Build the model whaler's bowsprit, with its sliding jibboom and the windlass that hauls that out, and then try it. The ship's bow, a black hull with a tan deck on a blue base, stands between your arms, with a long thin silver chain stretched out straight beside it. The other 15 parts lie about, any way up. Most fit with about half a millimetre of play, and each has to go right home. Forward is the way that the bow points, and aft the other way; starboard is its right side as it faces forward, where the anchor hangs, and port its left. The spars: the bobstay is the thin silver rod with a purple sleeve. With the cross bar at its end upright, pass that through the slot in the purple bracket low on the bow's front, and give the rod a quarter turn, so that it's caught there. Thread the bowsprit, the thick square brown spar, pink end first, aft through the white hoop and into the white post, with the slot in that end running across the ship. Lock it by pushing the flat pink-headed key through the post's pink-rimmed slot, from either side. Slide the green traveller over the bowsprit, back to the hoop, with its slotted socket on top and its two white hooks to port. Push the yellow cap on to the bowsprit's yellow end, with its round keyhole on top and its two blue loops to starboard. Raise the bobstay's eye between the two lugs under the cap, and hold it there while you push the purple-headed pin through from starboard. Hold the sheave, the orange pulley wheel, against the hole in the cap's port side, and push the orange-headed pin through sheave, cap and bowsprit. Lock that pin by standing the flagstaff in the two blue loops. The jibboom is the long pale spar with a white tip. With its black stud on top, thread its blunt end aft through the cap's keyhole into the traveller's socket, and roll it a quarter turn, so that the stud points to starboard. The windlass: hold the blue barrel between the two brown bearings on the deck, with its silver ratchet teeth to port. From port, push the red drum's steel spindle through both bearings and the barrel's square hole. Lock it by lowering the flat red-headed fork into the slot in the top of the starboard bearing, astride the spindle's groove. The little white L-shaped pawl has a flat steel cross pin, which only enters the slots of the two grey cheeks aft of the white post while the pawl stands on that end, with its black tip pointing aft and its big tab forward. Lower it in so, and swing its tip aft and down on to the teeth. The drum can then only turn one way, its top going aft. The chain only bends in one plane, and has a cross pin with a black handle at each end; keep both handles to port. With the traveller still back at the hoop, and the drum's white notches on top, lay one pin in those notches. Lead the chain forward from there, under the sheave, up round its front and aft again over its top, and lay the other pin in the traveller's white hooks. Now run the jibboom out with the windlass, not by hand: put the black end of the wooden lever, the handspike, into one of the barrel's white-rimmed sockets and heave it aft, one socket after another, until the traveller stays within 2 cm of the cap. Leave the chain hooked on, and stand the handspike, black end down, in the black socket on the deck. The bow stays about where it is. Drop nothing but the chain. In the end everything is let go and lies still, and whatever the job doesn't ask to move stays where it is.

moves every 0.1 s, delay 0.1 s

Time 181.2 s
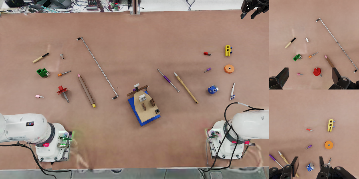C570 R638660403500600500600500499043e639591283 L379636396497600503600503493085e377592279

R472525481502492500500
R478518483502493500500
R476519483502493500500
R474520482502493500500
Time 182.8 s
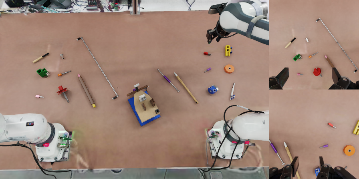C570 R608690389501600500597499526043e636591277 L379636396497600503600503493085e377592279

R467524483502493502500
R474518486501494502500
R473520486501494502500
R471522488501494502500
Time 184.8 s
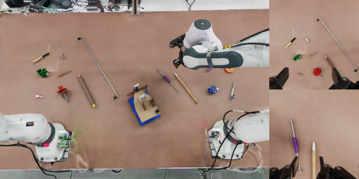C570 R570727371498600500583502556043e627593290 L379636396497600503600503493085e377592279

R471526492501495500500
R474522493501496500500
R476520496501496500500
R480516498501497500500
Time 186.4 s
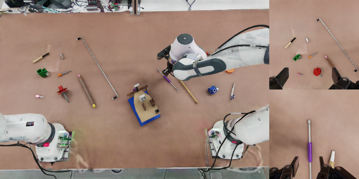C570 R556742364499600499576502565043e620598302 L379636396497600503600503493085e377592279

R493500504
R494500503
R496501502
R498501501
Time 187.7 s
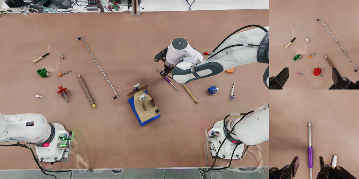C570 R554747365502600504576496565043e617601306 L379636396497600503600503493085e377592279

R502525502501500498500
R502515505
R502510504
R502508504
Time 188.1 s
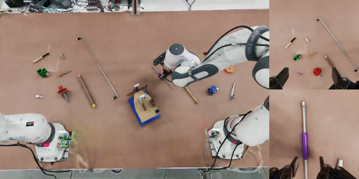C570 R554755364503600504576495565043e613604311 L379636396497600503600503493085e377592279

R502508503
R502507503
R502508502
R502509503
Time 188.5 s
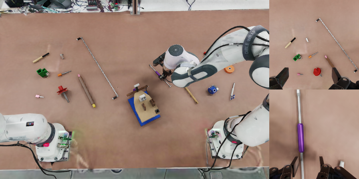C570 R554757364503600505576494565043e612606312 L379636396497600503600503493085e377592279

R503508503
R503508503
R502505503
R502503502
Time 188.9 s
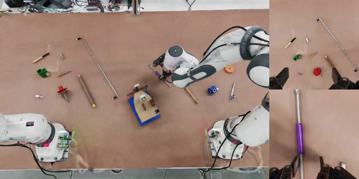C570 R554760364503600504576495565043e611607313 L379636396497600503600503493085e377592279

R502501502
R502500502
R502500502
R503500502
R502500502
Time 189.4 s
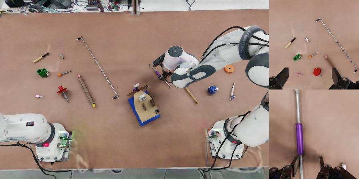C570 R554760365504600504576494565043e611607314 L379636396497600503600503493085e377592279

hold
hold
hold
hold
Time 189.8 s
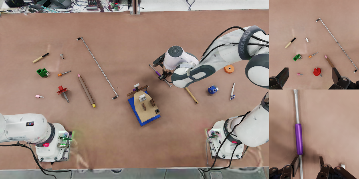C570 R554760365504600505576494565043e611607313 L379636396497600503600503493085e377592279

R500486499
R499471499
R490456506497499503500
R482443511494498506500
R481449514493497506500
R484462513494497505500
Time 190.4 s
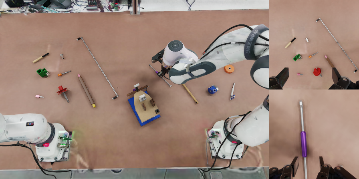C570 R549751368500600503576498565043e613605311 L379636396497600503600503493085e377592279

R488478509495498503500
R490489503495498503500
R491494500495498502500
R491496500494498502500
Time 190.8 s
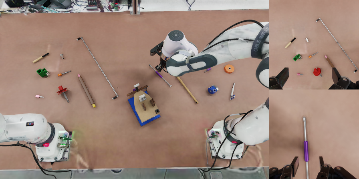C570 R545743373497600502575501566043e615603310 L379636396497600503600503493085e377592279

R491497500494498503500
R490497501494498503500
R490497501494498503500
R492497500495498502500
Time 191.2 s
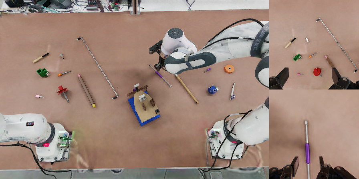C570 R543742375496600501575503566043e615604311 L379636396497600503600503493085e377592279

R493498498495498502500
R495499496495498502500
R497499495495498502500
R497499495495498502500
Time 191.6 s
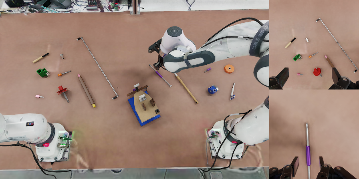C570 R542742376495600500575503566043e615604312 L379636396497600503600503493085e377592279

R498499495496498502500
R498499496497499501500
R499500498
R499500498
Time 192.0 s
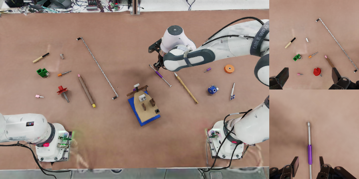C570 R542742375494600497574506567043e615605312 L379636396497600503600503493085e377592279

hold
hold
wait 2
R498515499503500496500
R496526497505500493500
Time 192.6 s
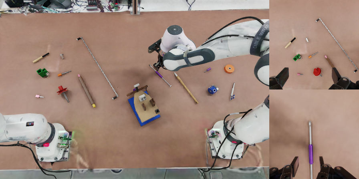C570 R541742374494600496574507567043e615605313 L379636396497600503600503493085e377592279

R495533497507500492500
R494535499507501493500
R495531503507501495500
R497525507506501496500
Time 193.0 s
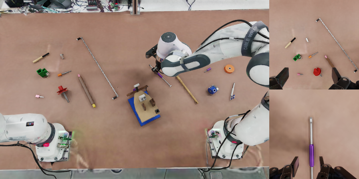C570 R540751371502600499573499568043e610608315 L379636396497600503600503493085e377592279

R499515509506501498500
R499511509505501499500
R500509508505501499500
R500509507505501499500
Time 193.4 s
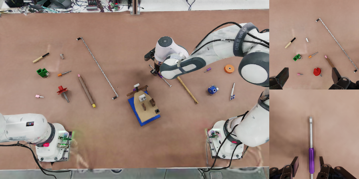C570 R540756372503600500574498568043e608611318 L379636396497600503600503493085e377592279

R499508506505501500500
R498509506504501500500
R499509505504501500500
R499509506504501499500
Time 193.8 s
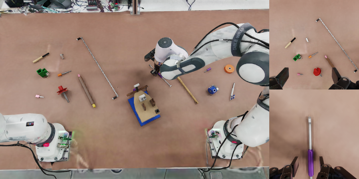C570 R541758372503600501574497568043e607612319 L379636396497600503600503493085e377592279

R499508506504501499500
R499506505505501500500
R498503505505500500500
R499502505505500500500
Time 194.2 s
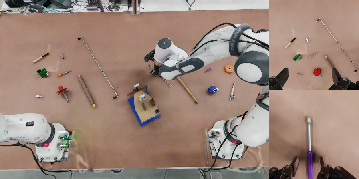C570 R541760373503600501574497567043e606613320 L379636396497600503600503493085e377592279

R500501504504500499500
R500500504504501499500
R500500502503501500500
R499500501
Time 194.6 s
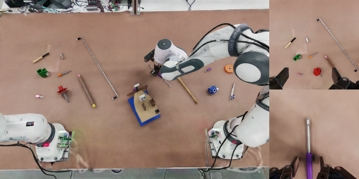C570 R540760374503600503574495567043e606614319 L379636396497600503600503493085e377592279

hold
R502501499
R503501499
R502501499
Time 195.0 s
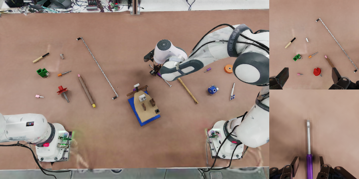C570 R540761374503600504574495567043e605614319 L379636396497600503600503493085e377592279

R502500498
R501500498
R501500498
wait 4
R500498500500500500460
